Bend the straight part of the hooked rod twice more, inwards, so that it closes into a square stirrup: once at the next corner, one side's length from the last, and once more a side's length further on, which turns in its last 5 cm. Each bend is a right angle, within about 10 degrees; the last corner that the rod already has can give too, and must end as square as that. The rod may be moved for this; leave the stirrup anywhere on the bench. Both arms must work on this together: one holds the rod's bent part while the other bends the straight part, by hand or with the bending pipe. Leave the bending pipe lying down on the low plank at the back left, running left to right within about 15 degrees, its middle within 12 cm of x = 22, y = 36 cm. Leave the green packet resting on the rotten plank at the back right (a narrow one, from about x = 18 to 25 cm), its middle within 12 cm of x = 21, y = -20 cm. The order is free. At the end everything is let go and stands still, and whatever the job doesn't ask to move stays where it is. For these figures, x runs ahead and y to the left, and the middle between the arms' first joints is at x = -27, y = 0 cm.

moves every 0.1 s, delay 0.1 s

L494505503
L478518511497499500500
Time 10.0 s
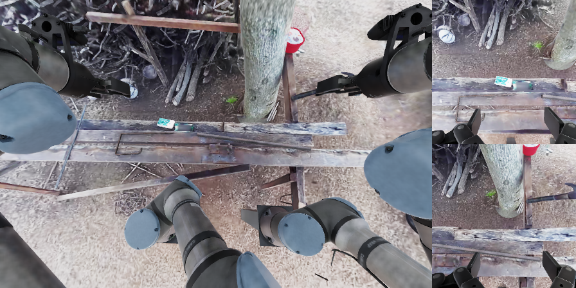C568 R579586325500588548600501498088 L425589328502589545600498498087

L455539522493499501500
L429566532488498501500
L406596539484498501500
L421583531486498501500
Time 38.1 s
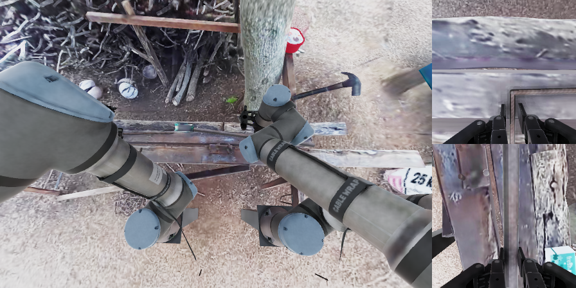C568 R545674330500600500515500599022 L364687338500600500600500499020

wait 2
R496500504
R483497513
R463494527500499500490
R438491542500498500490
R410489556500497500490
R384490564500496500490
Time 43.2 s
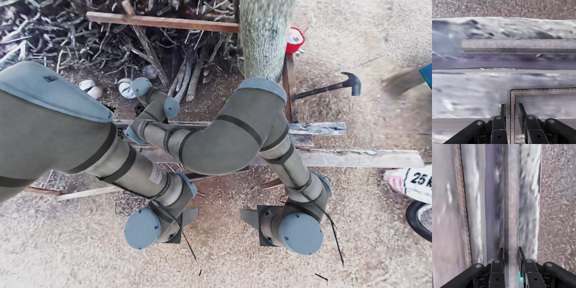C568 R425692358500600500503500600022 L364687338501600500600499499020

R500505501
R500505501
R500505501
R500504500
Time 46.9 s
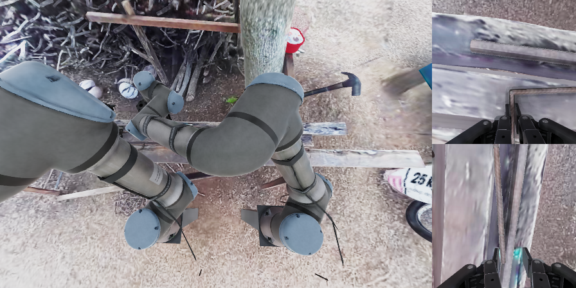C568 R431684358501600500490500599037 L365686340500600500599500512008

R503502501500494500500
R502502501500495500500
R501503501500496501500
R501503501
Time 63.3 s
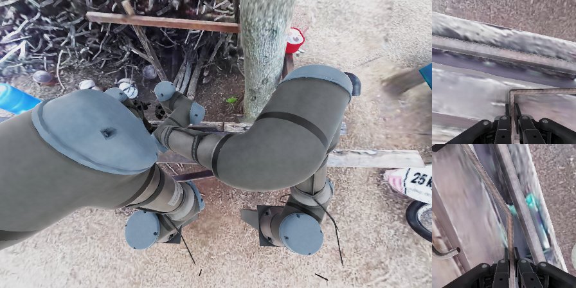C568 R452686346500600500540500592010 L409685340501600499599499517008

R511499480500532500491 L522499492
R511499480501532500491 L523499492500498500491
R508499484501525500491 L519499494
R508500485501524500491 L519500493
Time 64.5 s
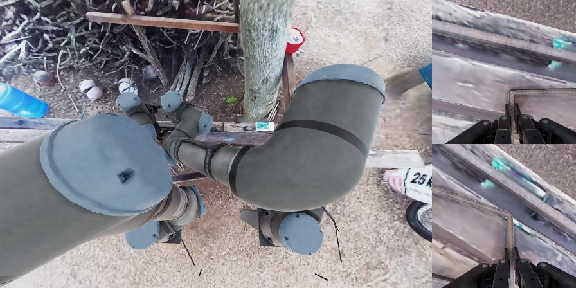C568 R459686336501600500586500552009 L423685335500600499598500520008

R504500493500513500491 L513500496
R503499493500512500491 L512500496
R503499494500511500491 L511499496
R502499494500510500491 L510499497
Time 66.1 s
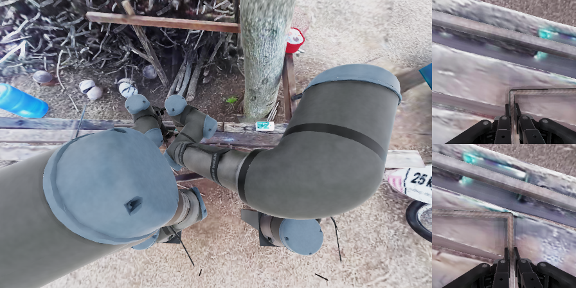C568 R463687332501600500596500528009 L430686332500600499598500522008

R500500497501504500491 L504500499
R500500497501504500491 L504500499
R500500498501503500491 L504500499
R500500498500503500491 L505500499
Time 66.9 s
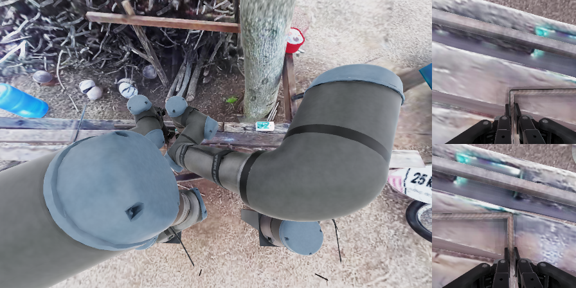C568 R463687331501600500597499522009 L431686332500600499598500522008

hold
hold
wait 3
R498500499500500500515 L501500500501500500515
R498500499500500500515 L501500500501500500515
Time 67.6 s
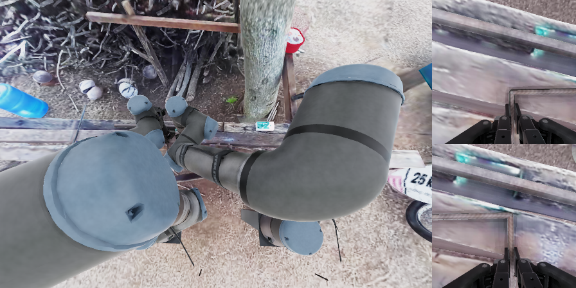C568 R463687331501600500598499522009 L432686332500600499598500522008

R498500500500500500515 L501500500501500500515
R498500500500500500515 L501499500500500500515
R499489500500500500513 L501488500500500500510
R499478500 L501478500
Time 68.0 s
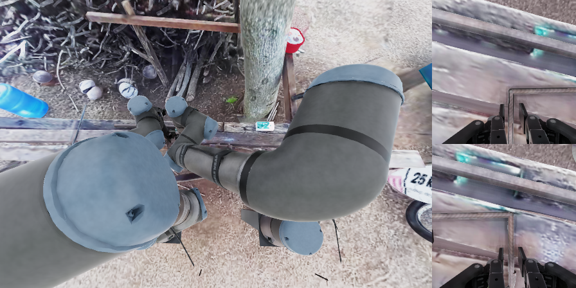C568 R463687331501600500598499522024 L432686331500600500598500522023

R503459492 L492459493
R507444484 L484444485
R511436476 L475436478
R514433471 L470433473
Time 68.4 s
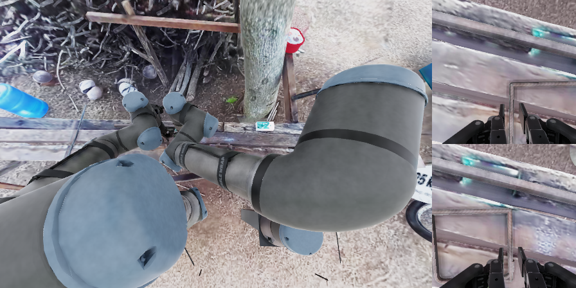C568 R464679329501600500598499522024 L431678330500600499598500522023

R514442472 L472442473
R513453475 L475451476
R510468482 L482467483
R506481489 L488479489
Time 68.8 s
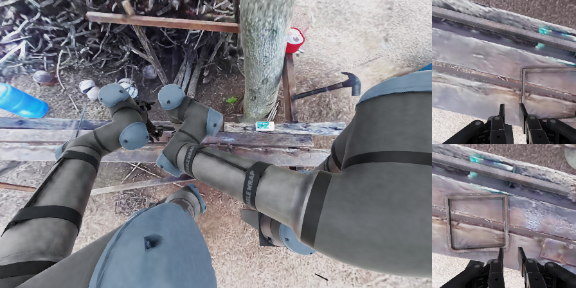C568 R466664323500600500598500522024 L424664324500600500598500522023

R504490494 L493489494
R502495497 L496494497
R502498498 L498497499
L499498500
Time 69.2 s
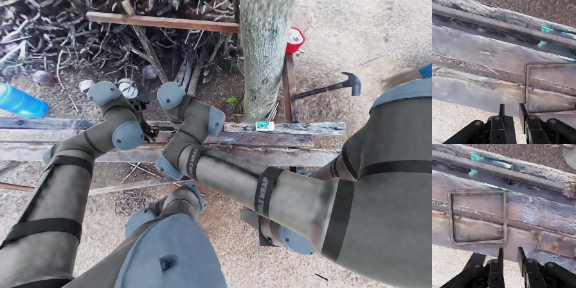C568 R467661321500600500598500522024 L422660322500600500598500522023

hold
hold
hold
hold
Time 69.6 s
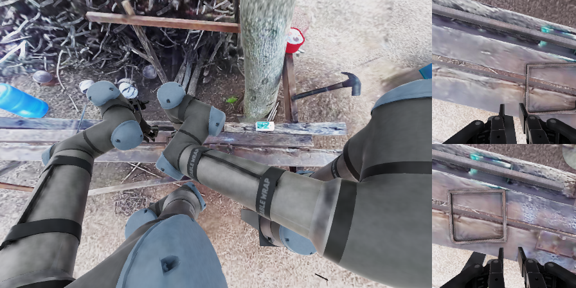C568 R468660321501600500598499522024 L422659322500600500598500522023

hold
hold
hold
hold
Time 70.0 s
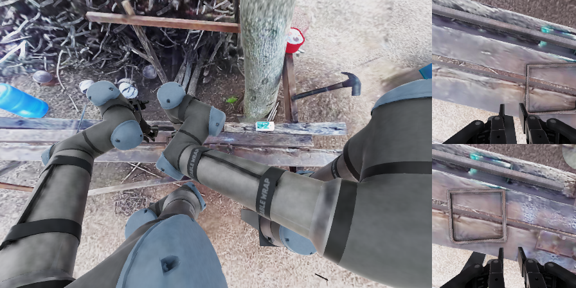C568 R468661321501600500598499522024 L422659322500600500598500522023

hold
hold
hold
hold
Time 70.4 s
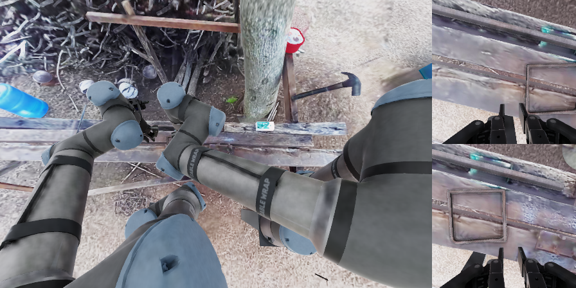C568 R468660321501600500598499522024 L422659322500600500598500522023

hold
hold
hold
hold
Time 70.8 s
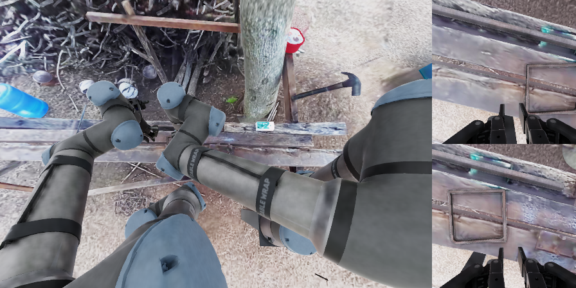C568 R468660321501600500598499522024 L422659322500600500598500522023

done
